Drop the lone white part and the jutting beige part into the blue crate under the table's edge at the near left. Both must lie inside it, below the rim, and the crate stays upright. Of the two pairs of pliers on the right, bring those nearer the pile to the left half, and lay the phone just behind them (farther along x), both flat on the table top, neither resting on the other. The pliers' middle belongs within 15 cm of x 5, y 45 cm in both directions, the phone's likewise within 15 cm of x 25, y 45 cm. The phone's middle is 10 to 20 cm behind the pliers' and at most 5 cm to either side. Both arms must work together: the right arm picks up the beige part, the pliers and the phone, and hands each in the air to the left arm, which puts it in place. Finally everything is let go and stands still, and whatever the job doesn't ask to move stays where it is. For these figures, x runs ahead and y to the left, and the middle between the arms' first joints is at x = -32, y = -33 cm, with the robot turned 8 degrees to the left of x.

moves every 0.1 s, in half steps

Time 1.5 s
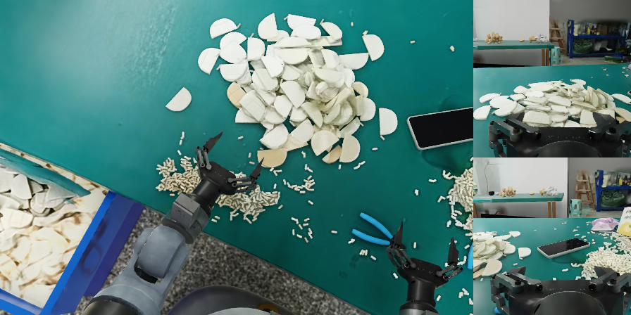C573 R600767290528529592595503470103e545741138 L506765336553528580584500445104e424742194

R488502509498500502483 L492502504498500502463
R477502519494502504483 L484504507496502502463
R448500541490502507488e532524526 L463504520494502504472e442490539
R427498558486500509500e541538544 L446508529490504509491e429486550
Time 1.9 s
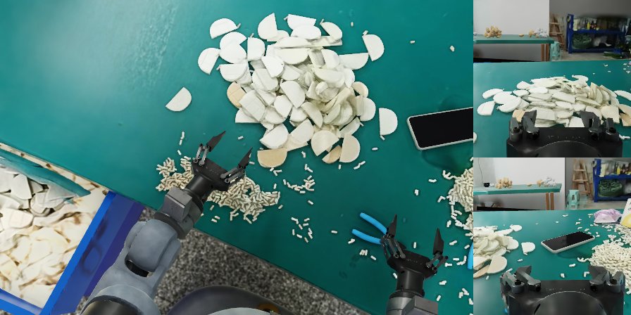C573 R594769295529537589595504468087e548745142 L501766338553533578583500444068e418741199

R398496570482494509500 L428512536487506515500
R390494572480492509500 L418512541485504515500
R380494567480488509500e662548601 L414510545485504515500
R379494561480486507500e776526637 L414512545483504513500e434474566
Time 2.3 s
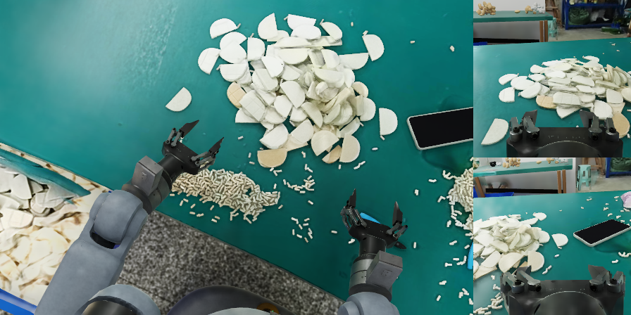C573 R573768308521549585595509471087e559754161 L485769345553547571580500440067e407738209

R367512550470476500500e791500692 L413512547485504513500e426462570
R352520544464470496500e724482732 L410516545485506515500
R350520539463466490500e656466744 L410522541483504515500
R352514536467464488500e590456737 L412520545483504515500
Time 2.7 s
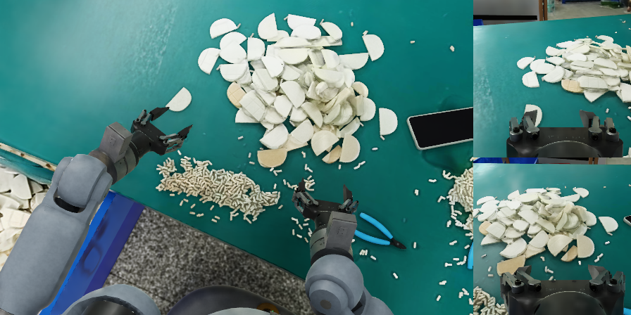C573 R544771316505567574599506487087e594753196 L468772354550561562577501436067e394730223

R376512537475466489500e535456692 L432524542487504511500e438434570
R396516536481472491500 L446530539490502509500e444430565
R434530532488482493500 L469546524492500508500
R455540527492490496500e504472564 L489546519496500504500
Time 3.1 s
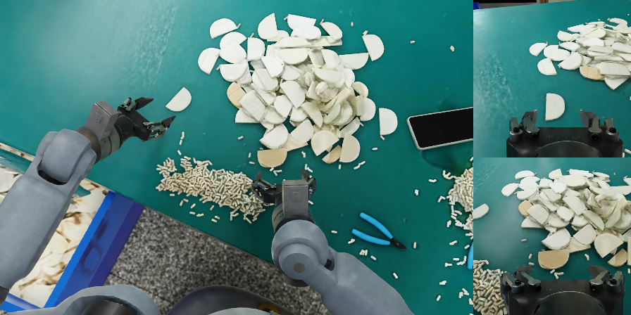C573 R524775322496575566600501505087e597747223 L460779360548567557576501435067e385720235

R483540517494496498500e521468545 L501532510e484474531
R499526514 L500520508e480464529
R504516506 L498516502
R502508502e508492508 L498510498
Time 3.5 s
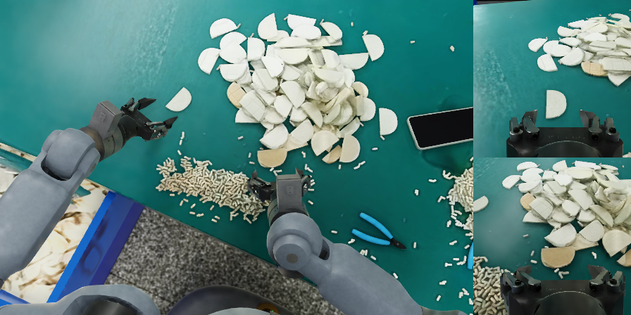C573 R523780324495576564600501506087e599743228 L460782362548567557576501435067e383717239

Re506492508
hold
hold
hold
R500510504 L504506506
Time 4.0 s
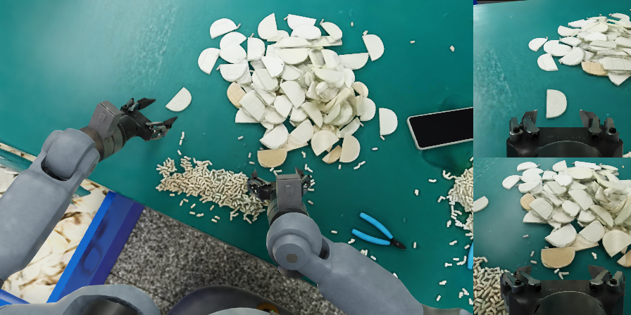C573 R523780325495576564600501506087e600742229 L460783362548567557576501435067e383716239

R499514510 L507510510
R499528524e516472531 L515522519e494486538
R496538534e516464543 L522532529500498500500e497486552
R504542538 L520536529
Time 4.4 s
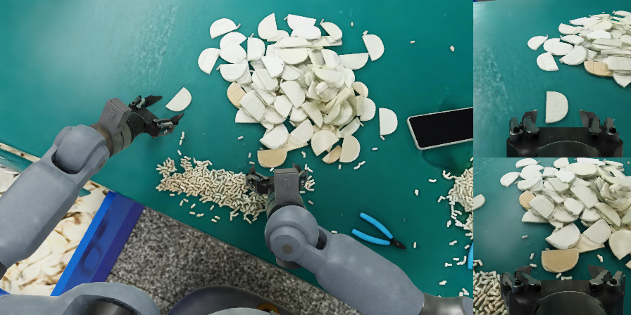C573 R522786330495576564600501506087e601738234 L464788366548567557576501435067e383715246

R500542534 L520534527
R500532528e506474532 L515524523
R501524522e512466535 L511518519e502494532
R503510518 L509512512e496484528
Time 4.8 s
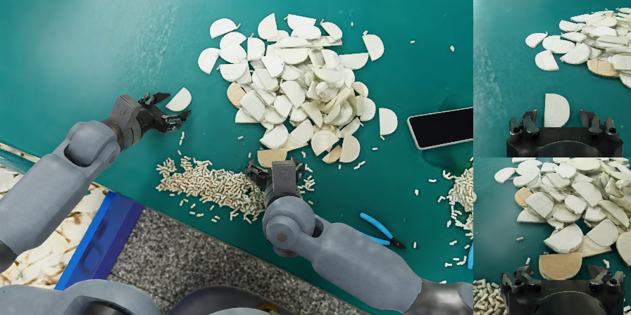C573 R522792335496576564600501506087e602734239 L467792370548567557576501436067e385717252

R500510506 L502508508
R498504502 L502504502
Re507486510
Re507486510
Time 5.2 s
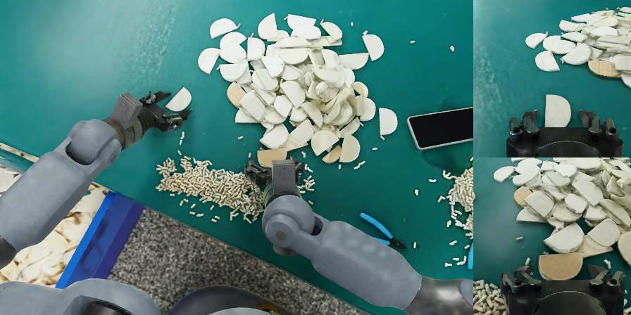C573 R522793335496576564600501506087e602733241 L467793371548567557576501435067e385716254

hold
hold
hold
R498500500500498500460 L498502500498498500460
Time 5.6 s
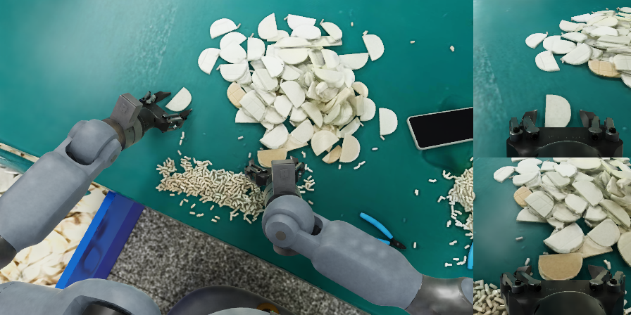C573 R522793335495576564600501506082e602732241 L467793371548567557576501436062e385716254

R498500500500498500460 L498502500498498500460
R502504498500500500460 L498502500500500502460
R504506496498500498460 L498504498500500502463
R504506496498500498460 L498504498500500500463
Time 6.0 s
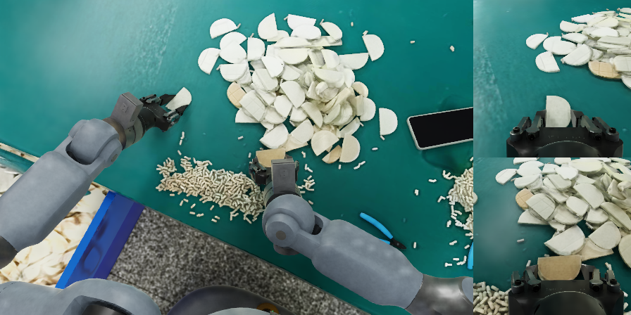C573 R522792336495576565600501507066e602732241 L468792371547567557577501436038e385716254

R502506496498500500460 L498504498498500500463
R502500494 L498496498
R502496492 L498488498
R497478488 L492468492
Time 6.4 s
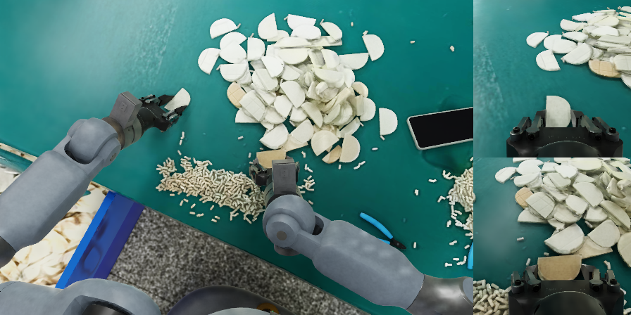C573 R522792335495577564600501506066e603731242 L466791370547568556577500436038e384714253

R491458486502498500490e513476517 L485450491502498500490e476448493
R480444493508490500490e519464521 L460452472502496500490e466434470
R474444495514482497490 L439462451502496500490
R462454502520472497490 L414482431500494500490
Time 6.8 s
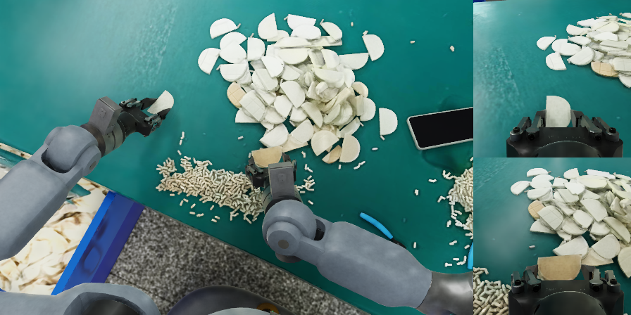C573 R518782334490572569599499515066e606726244 L456783363545567559579501439038e379705243

R454464507524464497490 L398492424500492500490
R455472511524462497490 L389498422500490500490
R453474511526462497490e525456513 L390496424500490500490
R455472513526462497490e523456515 L388496424500490500490
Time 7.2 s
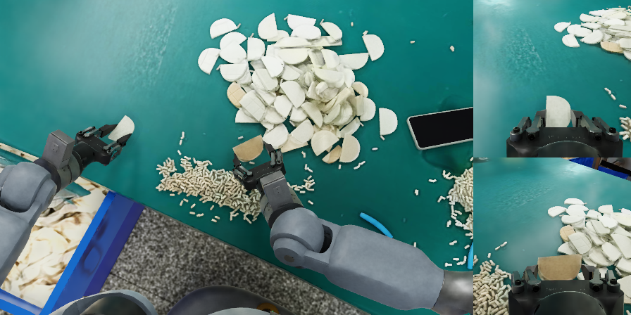C573 R507775336470559575590492542066e611719246 L433783347541568561583500444038e379700219

R457476514526462497490 L388496424500490500490
R459476518528462496490 L386498424500490500490
R459480516526462495490 L384498424500490500490
R461478516526464495490 L382500425500490502490
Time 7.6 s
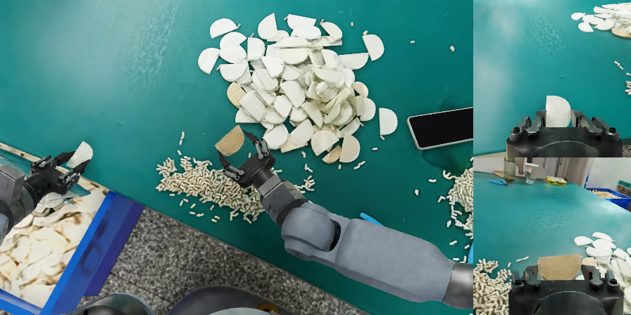C573 R497770339449544574575480564066e613712248 L410783331537567564586500449038e384693201

R459476518528464496490 L380500425500488502490
R457478516526462497490e493486516 L388510428500488500490
R459480518526462495490e489490517 L394518432500490500490
R459476522528464496490 L411544445500492502490
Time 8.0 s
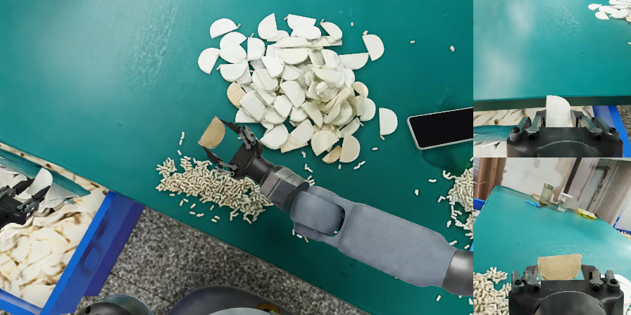C573 R486764342429531563553464577066e612708252 L388786316533567566589500455038e388690192

R457476522528464496490 L425566454500492502490e514536491
R463482520524468495490 L450576465500492498490e512550499
R469482520522472495490 L458578474500492500490
R479488515516480497490e481508513 L473556486
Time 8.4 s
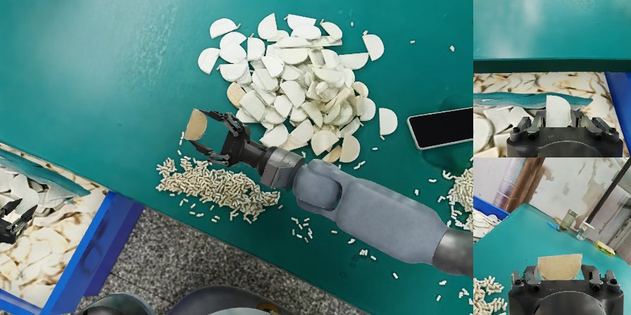C573 R478759344416524550533450580066e607705258 L378801309529568567591501460038e390697192

R489494513510488497490e486516503 L481536491
R494498508 L494512500
R496496504
L502496506
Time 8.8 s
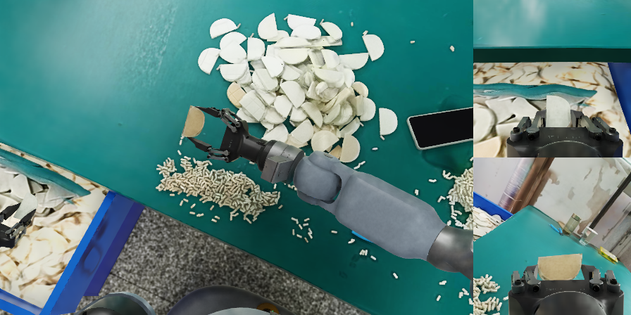C573 R477759346415523547530447580066e606707258 L377805308529568567592501460038e390699193

L502496506
L502496504
L502498504
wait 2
L500498502502500500517
L500498502502500500517
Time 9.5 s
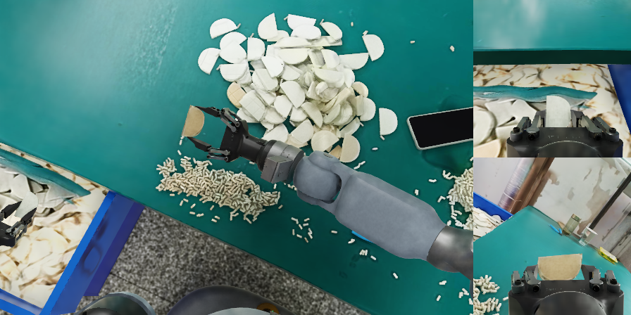C573 R477759346415523547530447579066e606707258 L377804309529567568592501460044e390699193

L500500498500498500515
L500500498500498500505
hold
hold
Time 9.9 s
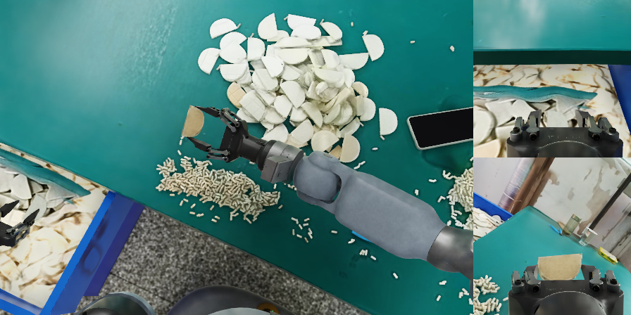C573 R477759346415523547530447579066e606707258 L377804309529567568592501460053e390699193

hold
L502494500500500498500
L506488504500502496500
L521462511500504492500
L531440518499504488500
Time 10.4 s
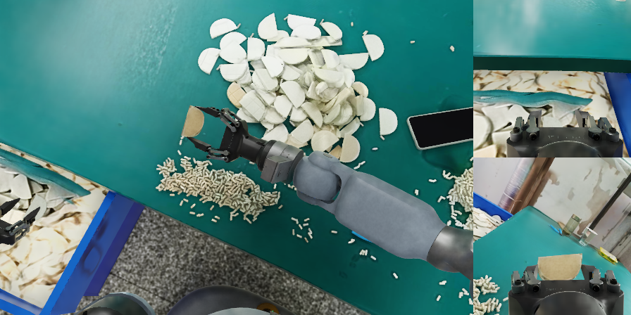C573 R477759346415523547530447579066e606707258 L380799310533566568591496459053e389697193

L550418529501506484500
L566408532501508480500
L584414535501510476500
L596426537501512474500
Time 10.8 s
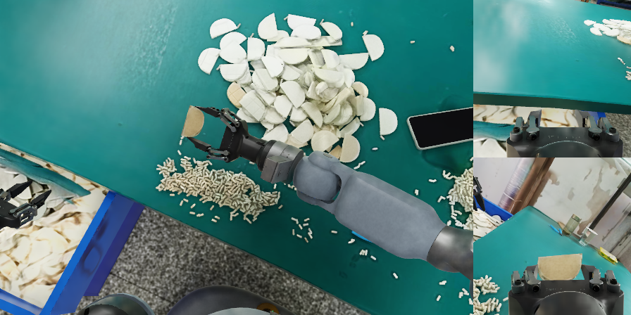C573 R477759346415523547530447579066e606707258 L394782316546560566588482455053e388693193

L610442536500512472500
L620452537500510472500
L628458535500512470500
L628458537500512470500
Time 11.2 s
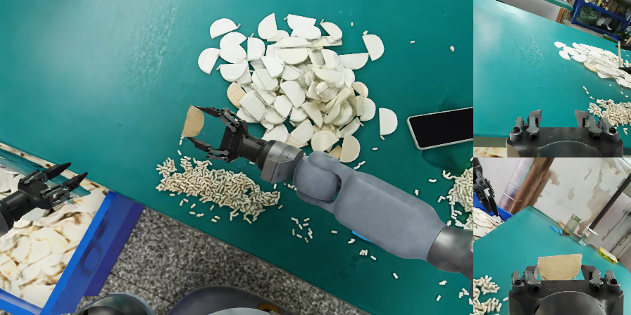C573 R477759346415523547530447579066e606707258 L418772324562548562578464449053e387696197

L626458535500512470500e499544526
L626458535500512470500e502550530
L626456537500510470500
L624456537500510470500
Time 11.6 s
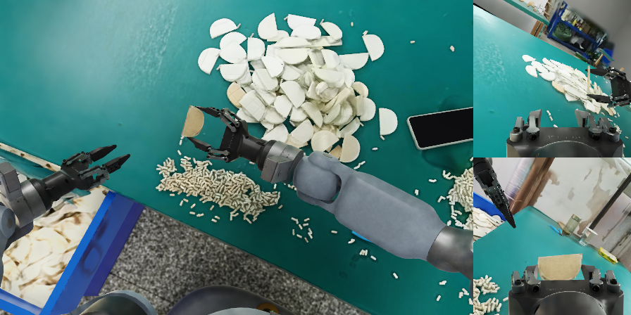C573 R477759346415523547530447579066e606707258 L444764331575533557565448445053e386706204

L622460533500510472500
L616464535501510474500
L604474534501508480500
L590486537501506486500
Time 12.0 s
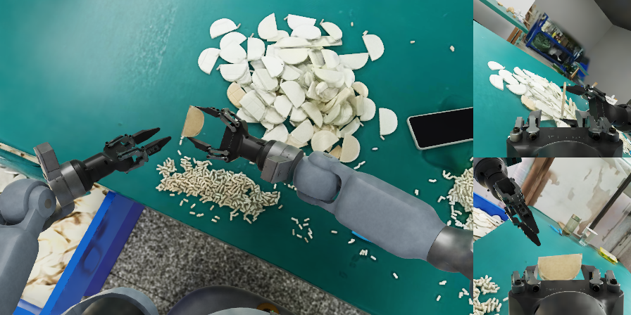C573 R477759346415523547530447579066e606707258 L466758339583520552552438441053e387715213

L574496532502504492500
L560504531
L544506526
L533504520
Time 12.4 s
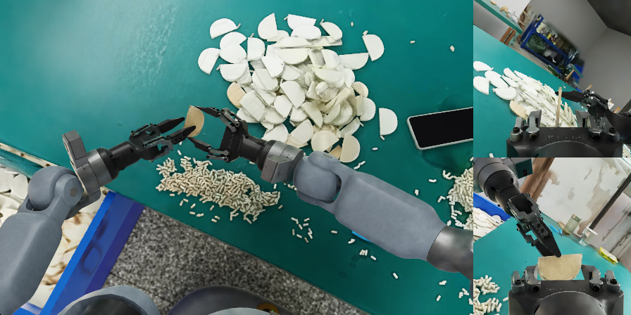C573 R477759346415523547530447579066e606707258 L477758344584518552550437440053e388721221

L521504513
L512502507
L504500504
hold
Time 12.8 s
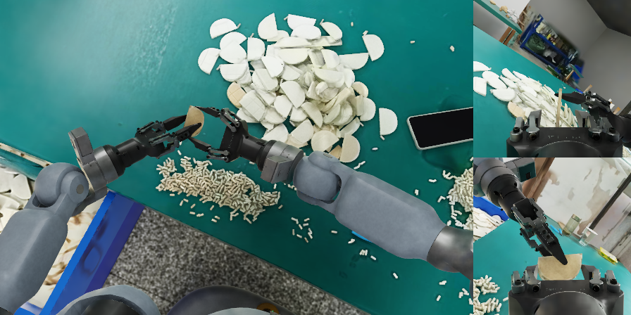C573 R477759346415523547530447579066e606707258 L479759346584518552550437440053e388723223

hold
hold
L500500502500500500460
L500500502500500500460
L500500500500500500460
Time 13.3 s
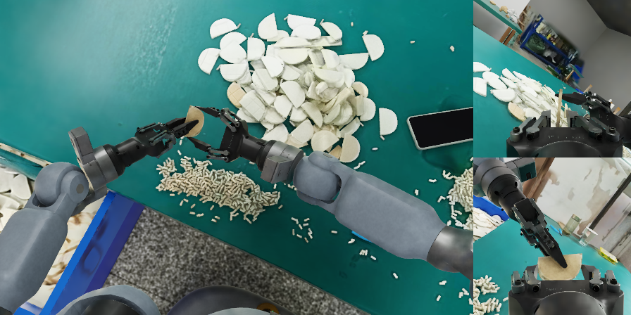C573 R477759346415523547530447579066e606707258 L479759346584518552550437440017e388723223

L500502500498500500477
L500502500498500500491
L500502500500500500495
L500500500500500500495
L500500500500500500495
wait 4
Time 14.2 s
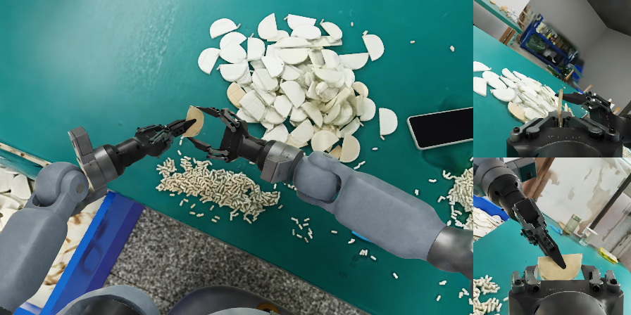C573 R477759346415523547530447579066e606707258 L479759346584518551550437440006e388723223

R502500500500500500522
R502500500500500500522 L498500500
R516496491500500500519 L486496497
R529494484500500500506 L474490495498498500496
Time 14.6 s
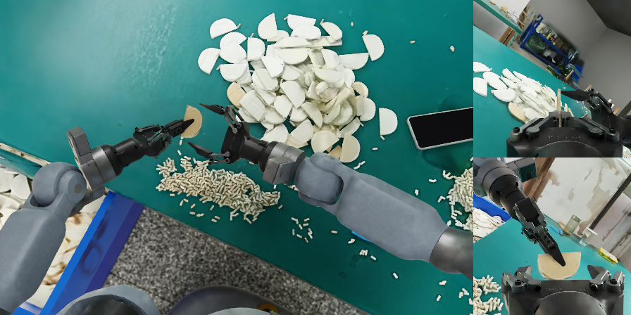C573 R479758345415523547530447579086e608706256 L478758346584518552550437441005e388721222

R558494471496502500500e552498455 L441494485496494504496
R578494456492502498500e567494438 L418498475494492508496
R601502444486506497500 L394516464491486511497
R609504436484506495500 L379526459489482513497
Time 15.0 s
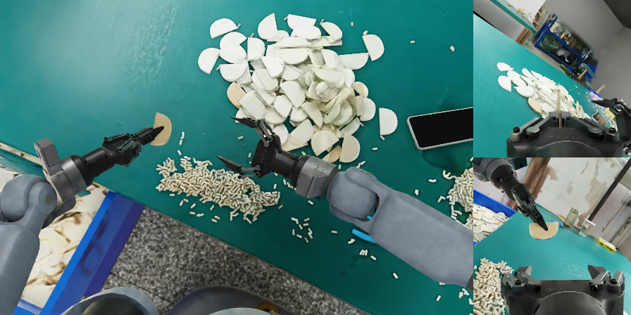C573 R497758336417528548532453582087e621704244 L459759340578526557558438448005e387714211

R616512431480506493500 L371536453485480515496
R616514429478508493500e568474394 L371534453487480517496
R618516429478510493500e560480386 L371536453487480517497
R618514429476510493500 L369536453487480515497e499438456
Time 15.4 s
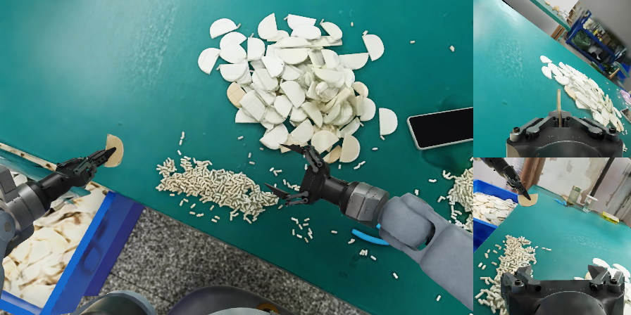C573 R522762321422540548535465587087e635697223 L433767331565540564572441464005e388704198

R618514431478510493500 L369536453487480515496e498438466
R621514435478510493500 L367538451485480517496
R620518431476508493500 L367536453485480515496
R623516435477510491500e514476395 L367536453487480515496
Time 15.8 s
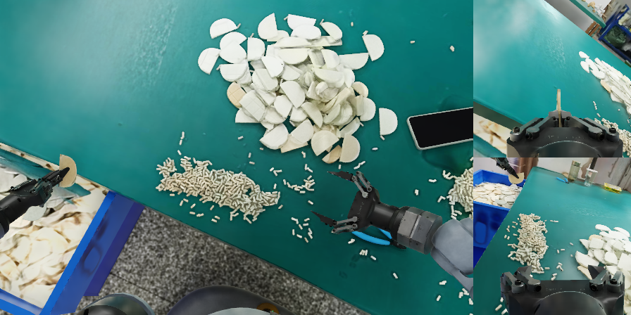C573 R547766307427552544539478589087e641688202 L406774322551553568582446480005e389694192

R624518435477510491500e506482397 L375544453487482515496
R620516433478510493500 L385550454487482515496
R627516437478512493500 L408566461491484513496
R629518439478512493500 L426582462491486511496
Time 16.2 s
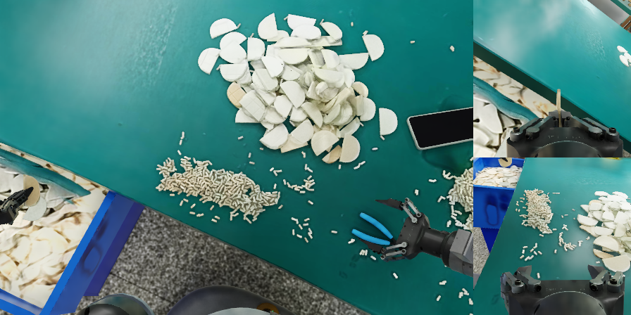C573 R572769292433563539544491589087e642683184 L385786313537563568589454494005e389692190

R617526445480512493500 L450588467492488508496e500522508
R603532452480510493500 L460582474494490506496
R568540468486508495500 L477560483494494504496
R541546486492506496500e498516496 L483538491496496502496
